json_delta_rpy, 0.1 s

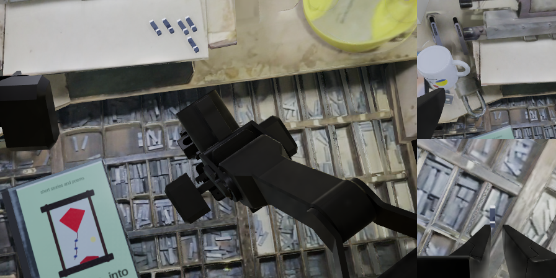R 355 -30 -66, 32 6 -95, 50 -86 11, 9. L 349 224 276, 76 -2 -65, -1 -100 2, 86. Camera 98 12 797, 33 -2 -94, -5 -100 0

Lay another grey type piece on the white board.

{"right": {"position": {"x": 3.2, "y": 2.1, "z": -4.0}, "grip": 0.13}}
